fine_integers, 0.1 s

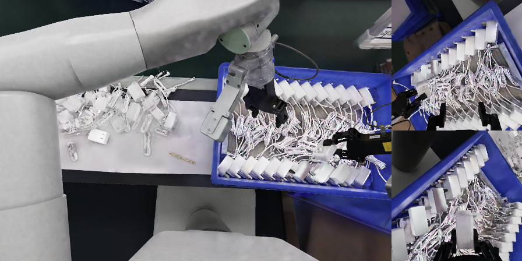R 278 -300 135, 1 70 -72, 64 55 54, 25. L 327 -112 225, -30 -34 -89, 49 75 -44, 53. Camera 159 37 767, 23 2 -97, 4 -100 -1
27753,-30047,13494,-9236,-25396,-10397,2509,32685,-11220,22456,-8435,-27600,6195,5339

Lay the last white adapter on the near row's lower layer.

26583,-36139,12976,-9898,-26370,-7620,0,33098,-10873,23421,-8417,-27663,6204,5402
